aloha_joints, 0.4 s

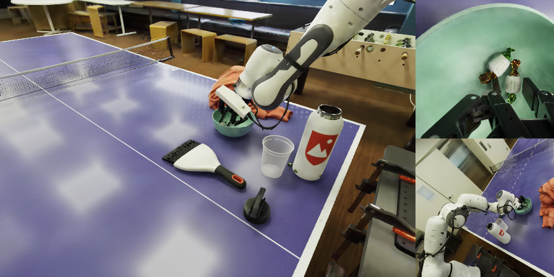R joints -19 57 10 -96 -16 174 91, 741 -89 24, 40 4 -92, 92 -4 40, 33. Camera 328 588 506, 48 -65 -58, -79 -61 2
[-0.335, 0.997, 0.179, -1.672, -0.275, 3.038, 1.580, 0.37]

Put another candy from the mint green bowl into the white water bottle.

[-0.331, 1.000, 0.175, -1.671, -0.261, 3.053, 1.576, 0.38]
